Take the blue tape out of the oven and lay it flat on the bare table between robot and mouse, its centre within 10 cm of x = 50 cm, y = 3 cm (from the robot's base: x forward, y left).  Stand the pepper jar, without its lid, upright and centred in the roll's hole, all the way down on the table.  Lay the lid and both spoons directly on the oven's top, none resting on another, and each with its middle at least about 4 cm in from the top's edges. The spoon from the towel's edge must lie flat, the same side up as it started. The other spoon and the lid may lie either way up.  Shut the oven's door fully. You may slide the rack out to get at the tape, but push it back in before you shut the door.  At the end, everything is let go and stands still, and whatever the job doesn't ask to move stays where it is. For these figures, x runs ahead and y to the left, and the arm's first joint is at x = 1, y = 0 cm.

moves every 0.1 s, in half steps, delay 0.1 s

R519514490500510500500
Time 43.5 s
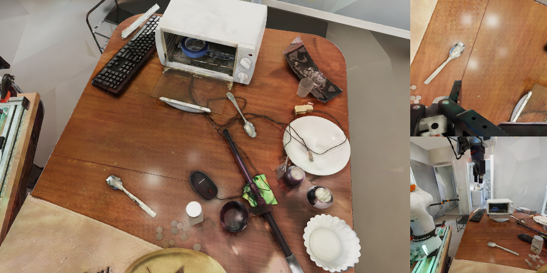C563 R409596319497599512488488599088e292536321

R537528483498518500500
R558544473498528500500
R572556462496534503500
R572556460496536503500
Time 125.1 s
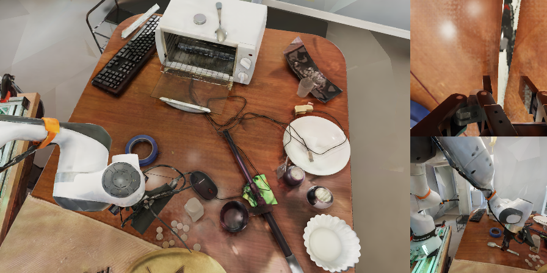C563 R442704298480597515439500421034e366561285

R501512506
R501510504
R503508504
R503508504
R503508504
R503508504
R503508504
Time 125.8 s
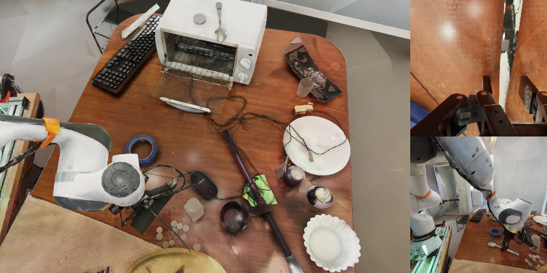C563 R442704298481597515439500421034e366562286

R500506502
R498506502
hold
hold
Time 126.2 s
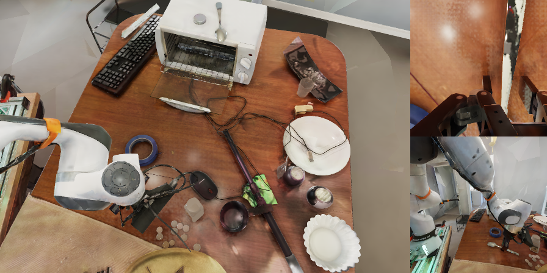C563 R442705299481597515439500421034e366562286

hold
hold
R500498500500500500465
R500498500500500500465
R500498500500500500469
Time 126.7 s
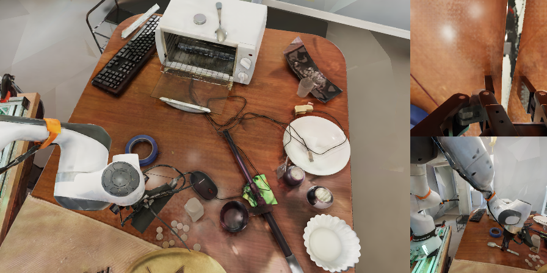C563 R442705299481597515439500421021e366562286

R500498500500500500479
R500498500500500500488
R500498500500500500489
R500498500500500500489
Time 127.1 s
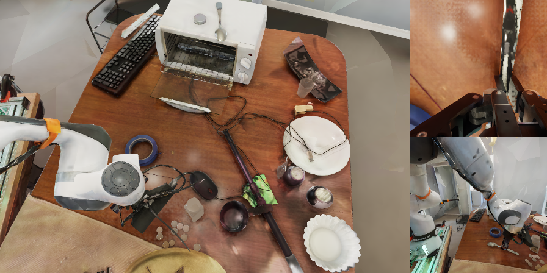C563 R442705299481597515439500421011e366561286

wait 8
R500474500
R500450500
R501422504
R496400509502504502490
R491390540503514504490
R491390569503522506490
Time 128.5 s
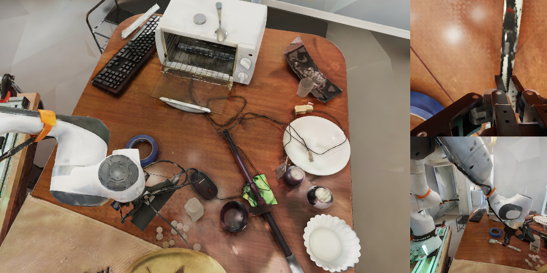C563 R445695300484598515437501422011e363557289

R490408585501528506490
R490424594501530506490
R489436590499530506490
R485456562501522506490
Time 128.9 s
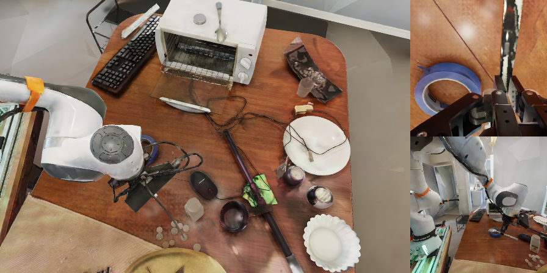C563 R447683314486597518427502432011e359551295

R489458561501522506490
R494456564501526506490
R498450576501530506490
R498458562501522504490
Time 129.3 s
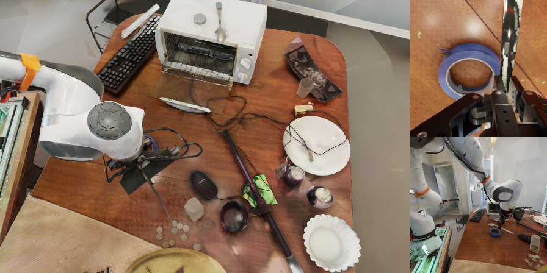C563 R448678323487597520419501441011e358548300

R498454565501522504490
R497452568501524504490
R501448577501528504490
R497456560501522504490
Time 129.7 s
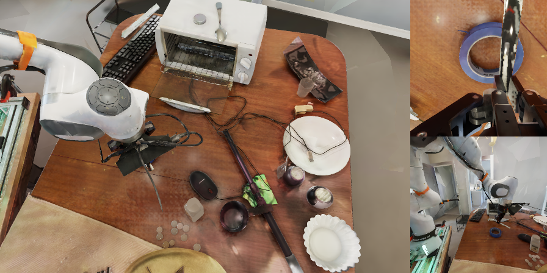C563 R449673333489597521413501451011e357545305

R498456564500522502490
R500454565500526502490
R503450577500528502490
R501458559500522502490
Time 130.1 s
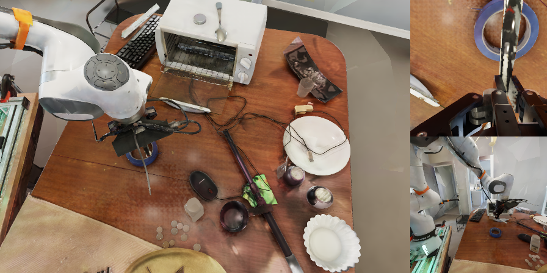C563 R450668343491597522408500462011e355543309

R504456564500522502490
R509452568500526502490
R511448577502530502490
R512454563502522500490
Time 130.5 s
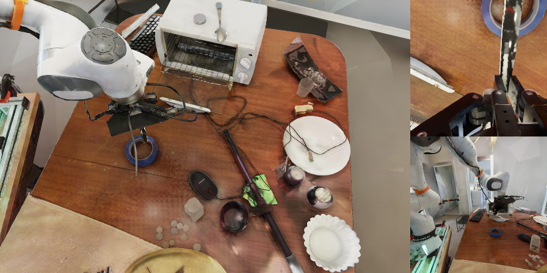C563 R451663353493597522404499473011e353542314

R515452566502524500490
R518448570502526500490
R519444580504530499490
R516454564504522499490
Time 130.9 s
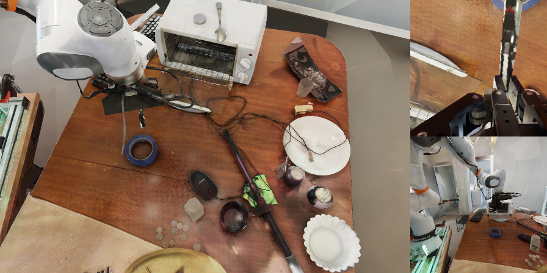C563 R452657363496597522401499485011e352541318

R517452568504522499490
R520452572504524499490
R522446583504528499490
R519456568504522499490
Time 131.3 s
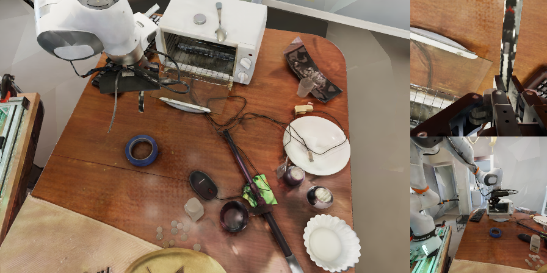C563 R454652373499597523400500496011e352540321

R519458570504522499490
R524460573504522499490
R530458582502524500490
R527466564502518500490
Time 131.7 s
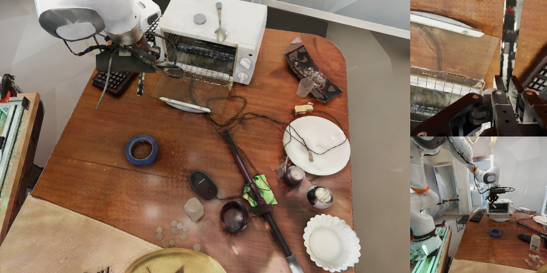C563 R455647384502597523400500507011e352540323

R532472569502518502490e531516514
R536480572502518502490
R542480582502520502490
R535486567503514504490
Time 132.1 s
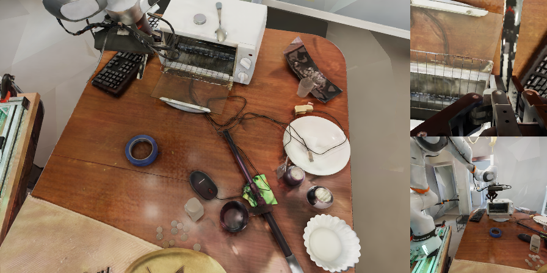C563 R458643394505597522401502517011e354541326

R538490570503514504490
R545494573503514504490
R548494582503514504490
R540498568503510506490
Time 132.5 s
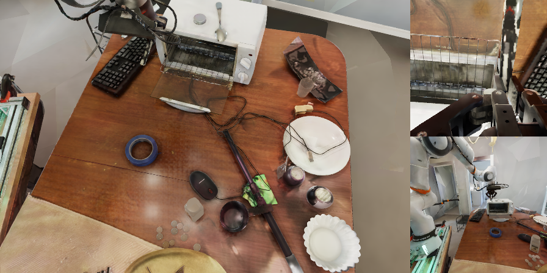C563 R462641405508597523403503524011e359544328

R542502569503510506490
R544504571501510506490
R550504578499512506490
R540504561499508506490
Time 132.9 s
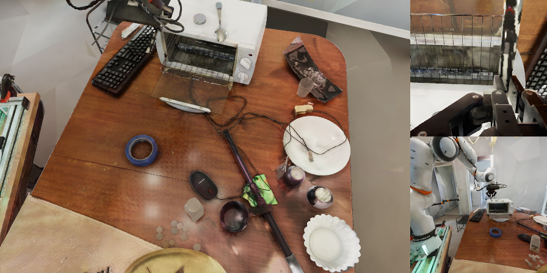C563 R466641416510597524404503529011e366549332

R541506567499508506490
R546508569499508506490
R552508578499510506490
R542508561499508506490
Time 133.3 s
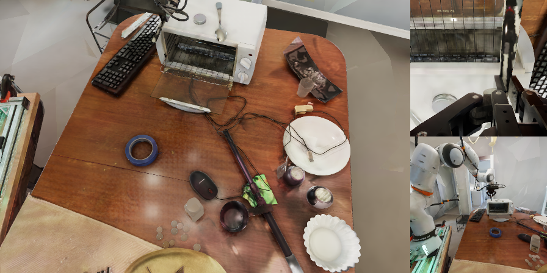C563 R470641427510597524406502533011e372555337

R543514565497508507490
R548518568497510507490
R551518574497510507490
R549530576497508505490
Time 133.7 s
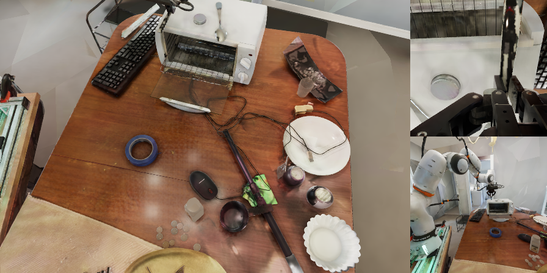C563 R474642437511597523407501536011e377562344

R548540570499506504490
R544544557499504504490
R537538536497502505490
R533536522497502505490
